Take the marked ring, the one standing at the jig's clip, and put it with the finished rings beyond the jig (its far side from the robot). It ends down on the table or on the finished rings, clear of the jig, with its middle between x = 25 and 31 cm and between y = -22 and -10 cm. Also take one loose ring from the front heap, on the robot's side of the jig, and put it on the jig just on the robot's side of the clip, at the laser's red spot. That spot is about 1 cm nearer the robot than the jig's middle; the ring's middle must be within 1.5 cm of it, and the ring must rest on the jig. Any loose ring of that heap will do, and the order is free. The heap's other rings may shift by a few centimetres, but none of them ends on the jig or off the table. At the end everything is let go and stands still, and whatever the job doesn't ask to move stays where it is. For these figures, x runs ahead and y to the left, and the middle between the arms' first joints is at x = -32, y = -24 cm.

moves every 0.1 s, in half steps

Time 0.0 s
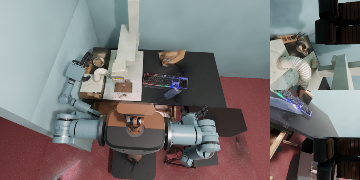C562 R610780358507562578400501509145e598776283 L412725418506581558506442581147e427765341

L502498500500500500460
L504496498500500498460
L502496498500500498460e487512487
L500500500498500498460e485514487
L500504500498500500463
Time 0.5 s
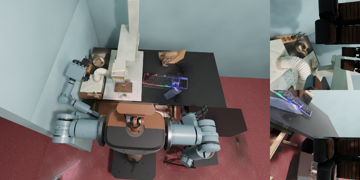C562 R610780358507562578400501508145e598776283 L413724417505581558507442581049e426766340

L498500500500500498472
hold
hold
hold
hold
L504510500498500502500e500504492
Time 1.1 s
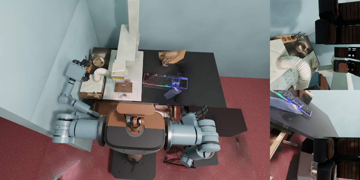C562 R610780358507562578400501508145e598776283 L413725417505582557507442581031e426767338

L518540497495502510500e500516472
L533576490491506517500e501528446
L547608481487508523500e500534422
L558632467484512527500e498536400
L567644448482516527500e497530384
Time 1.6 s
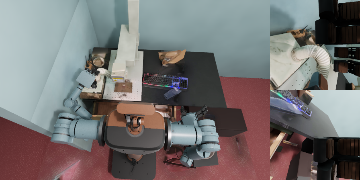C562 R610780358507562578400501508145e598776283 L424750412491586550524454585031e426774320

L574650430481518525500e499522372
L575644416481518523500e498508368
L575630404483520519500e497496374
L568608402487518513500e495486386
L557584411489514511500e496480404
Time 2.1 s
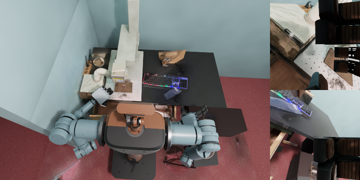C562 R610780358507562578400501508145e598776283 L443784389481589541545471584031e425775289

L544560425490512507500e496482430
L525532454494508502500e498488460
L511510483e499496486
hold
hold
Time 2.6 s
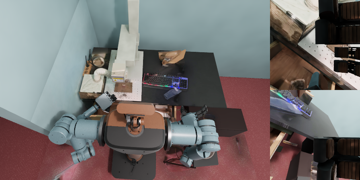C562 R610780358507562578400501508145e598776283 L448790381481590538550475583031e424773280

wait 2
L500504508e500500504
L508510530500494500500e503504516
L519518555500490502500e506506528
L532526574500492506500e507508544
L545528586501492512500e507510556
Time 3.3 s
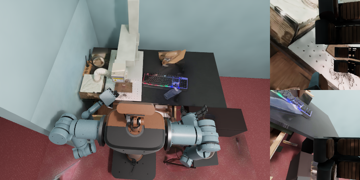C562 R610780358507562578400501508145e598776283 L453796394474589537545478586031e425774287

L557528589503492516500e507506560
L565526586505496522500e506504564
L569520578508500528500e504502566
L564510568512502533500e504498562
L557502559514502533500e503496556
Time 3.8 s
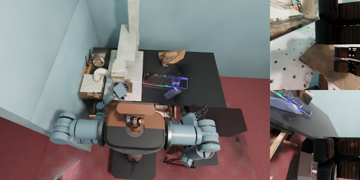C562 R610780358507562578400501508145e598776283 L469802416451576542548483586032e427774303

L547494547516502529500e503496546
L536490532513502523500e502496534
L521494519507502514500e501496520
L506498508e500498508
L500498500
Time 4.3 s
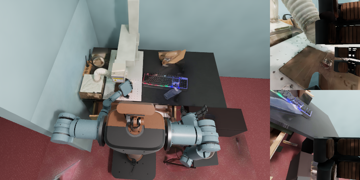C562 R610780358507562578400501508145e598776283 L475801422441565548551484584032e427774310

hold
hold
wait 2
L497498512
L491496523
L489496525
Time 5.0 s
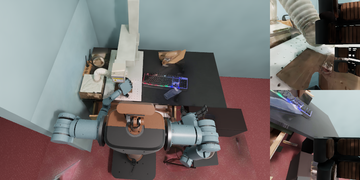C562 R610780358507562578400501508145e598776283 L474800425441565548551484584032e427773312

L491496521
L495496516
L495498516
L497508510
L498516502
